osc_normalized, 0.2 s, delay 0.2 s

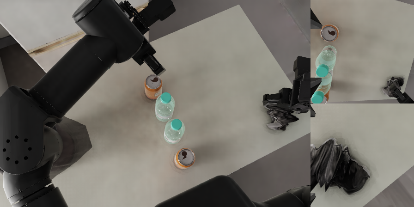R 235 -468 67, 0 0 -100, -59 -81 0, 106. L 462 -77 315, -20 -36 -91, -95 -15 26, 77. Camera 157 42 1050, 25 -10 -96, -37 -93 0

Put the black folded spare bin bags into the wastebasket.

[0.000, 0.000, 0.000, 0.000, 0.000, 0.000, -0.99, -0.021, -0.002, 0.152, -0.040, 0.072, 0.193, -0.47]
